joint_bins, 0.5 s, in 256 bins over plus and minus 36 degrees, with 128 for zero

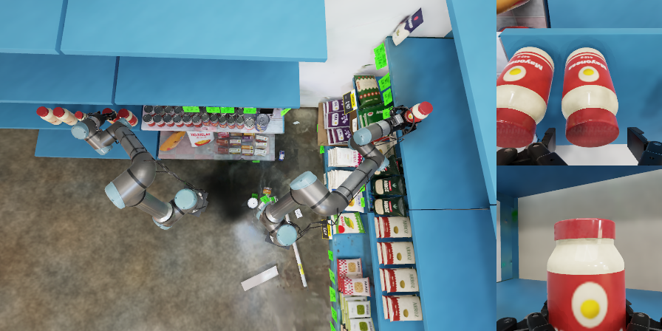R joints 62 -64 76 -192 -109 -180, 743 -655 489, 67 -74 -1, -74 -67 1, 70. L joints 152 -70 99 -151 -116 35, 315 929 148, 61 22 -76, -34 94 0, 80. Camera -18 -3 1656, 21 2 -98, 33 -94 5

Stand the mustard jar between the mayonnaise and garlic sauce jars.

131 118 135 131 125 128 86 133 120 130 136 125 133 234
